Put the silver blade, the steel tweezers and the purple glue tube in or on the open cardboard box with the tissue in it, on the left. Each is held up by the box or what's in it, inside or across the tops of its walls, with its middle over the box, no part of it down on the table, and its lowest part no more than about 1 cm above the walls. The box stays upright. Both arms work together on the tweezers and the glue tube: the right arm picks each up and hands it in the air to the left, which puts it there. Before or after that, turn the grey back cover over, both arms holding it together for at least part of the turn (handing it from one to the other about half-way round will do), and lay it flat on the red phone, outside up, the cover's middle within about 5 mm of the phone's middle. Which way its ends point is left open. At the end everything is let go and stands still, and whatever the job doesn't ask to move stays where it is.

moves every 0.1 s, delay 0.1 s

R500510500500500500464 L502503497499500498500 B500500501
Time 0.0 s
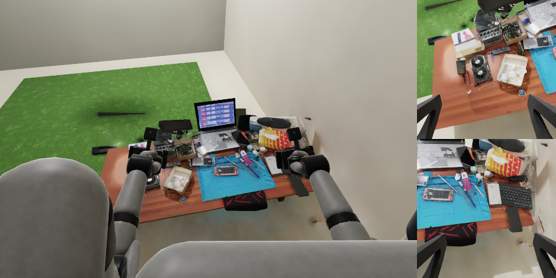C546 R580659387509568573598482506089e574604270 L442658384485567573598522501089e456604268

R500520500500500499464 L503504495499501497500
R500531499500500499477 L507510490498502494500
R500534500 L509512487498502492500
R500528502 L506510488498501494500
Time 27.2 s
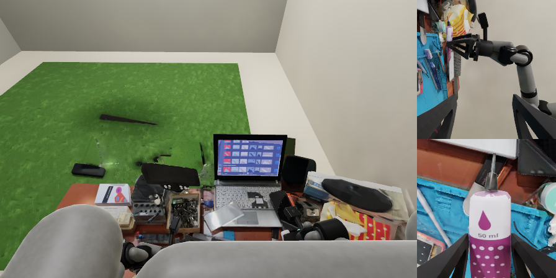C546 R571698311484597517597512523042e584606235 L502668300598500519500400501057e446606232

R479488496498502517490
R479490497497502518490
R477489498497502518490 L500502501
R479489499497502518490
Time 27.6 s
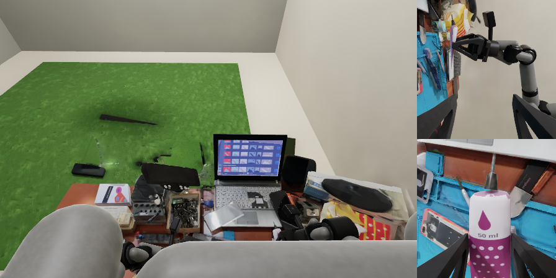C546 R560692310459590514590538520042e586605234 L502668300598500519500400501057e446606232

R479489499497502518490
R479490499497502518490
R480489500498502517490
R479488502498503518490
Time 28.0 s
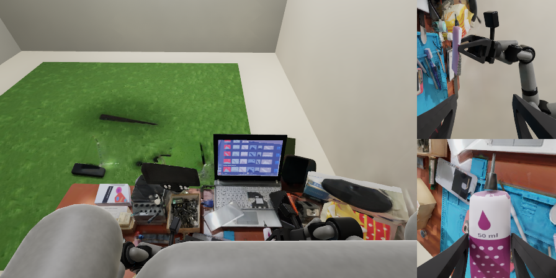C546 R550687309437576512577562516042e586605234 L502668300598500519500400501057e446606233

R479488501498503518490
R479489502498503518490 L501501500
R478488503498502518490
R478488503498502518490 L501502500
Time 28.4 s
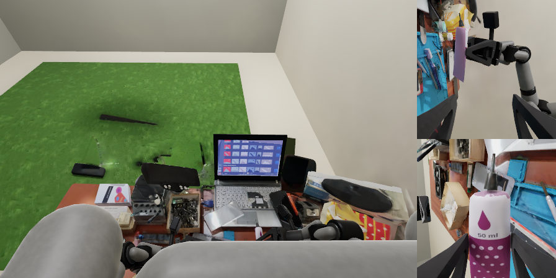C546 R541683308419558511559580511042e585606235 L502668300598500519500400501057e446606233

R476487503499502519490 L501502500
R476488502498503519490
R476488502498503519490
R476487503498502519490
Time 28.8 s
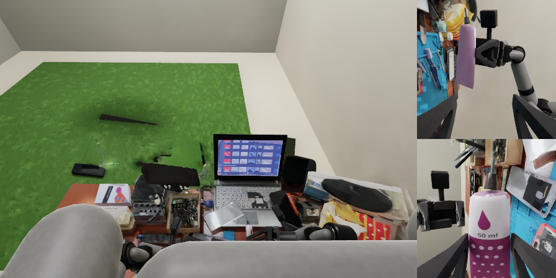C546 R531677308407534513535593506042e584607238 L502668300598500519500400501057e446606233

R477488503499502518490 L500501501501501500500
R487492504500502511490
R489494503499501509490
R489493502499501510490
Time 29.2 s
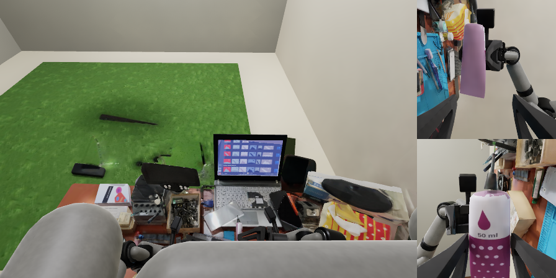C546 R523673308402514515515599504042e581608240 L503668300598500518500400500057e446606233

R487493502499501510490 L500502499
R492495503499501507490
R494496503500501505490
R494496503500501505490
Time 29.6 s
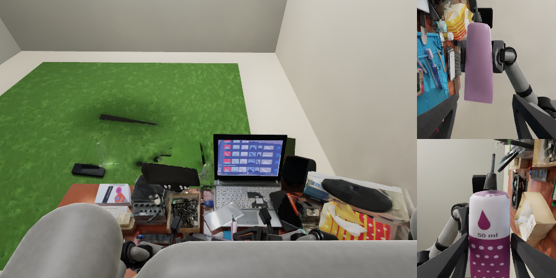C546 R518671308401503515503600502042e579609242 L503669300598500518500400500057e446606233

R493497502500501506490
R494497502499501506490
R497498502500501503490
R497498502500500503490
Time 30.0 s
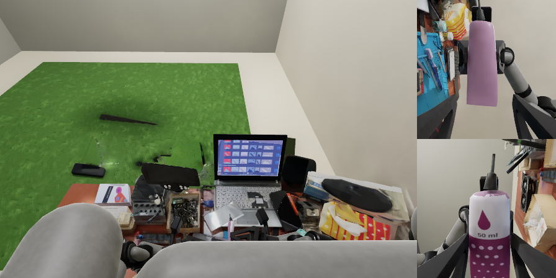C546 R516669308401496517496600501042e578609243 L503669300598500518500400500057e446606233

R496498502500500504490
R497499502
R499500502
R501501502
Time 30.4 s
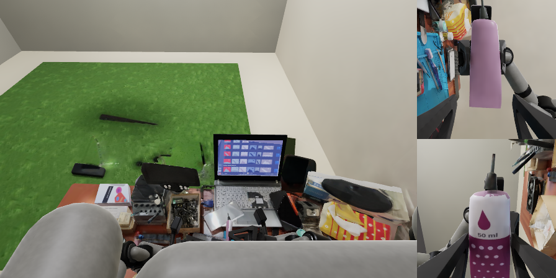C546 R514668309402492517492600501042e577609244 L503669300598500518500400500057e446606233

R501501502
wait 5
L504501501
L508501503
L516501506
